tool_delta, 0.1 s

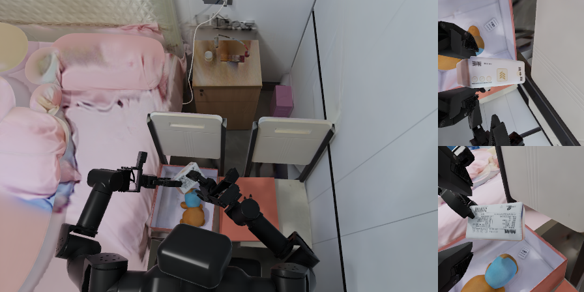R -118 1189 356, -66 64 39, 39 74 -54, 82. L -177 1226 369, 85 52 10, 51 -77 -38, 47. Camera 1442, 1 91 41, 100 -1 0

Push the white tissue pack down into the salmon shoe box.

R506503492499502501500 L496495496515508499458
